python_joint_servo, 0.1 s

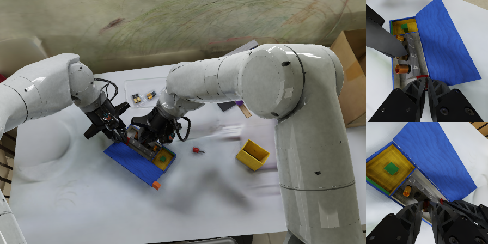R joints 19 -91 -67 -85 9 -37 -8, 364 59 42, -23 51 -83, 4 86 51, 13. L joints -7 -65 51 -68 -40 -39 -61, 371 126 27, -44 -32 -84, -57 82 -1, 0. Camera 102 -4 864, 34 -6 -94, -12 -99 2
right.servo_j([0.329, -1.589, -1.174, -1.478, 0.164, -0.639, -0.138])
right.gripper.move(0.013)
left.servo_j([-0.114, -1.129, 0.881, -1.189, -0.701, -0.679, -1.064])
left.gripper.move(0.000)

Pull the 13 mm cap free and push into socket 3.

right.servo_j([0.332, -1.589, -1.174, -1.484, 0.166, -0.636, -0.137])
right.gripper.move(0.026)
left.servo_j([-0.115, -1.128, 0.882, -1.191, -0.701, -0.675, -1.064])
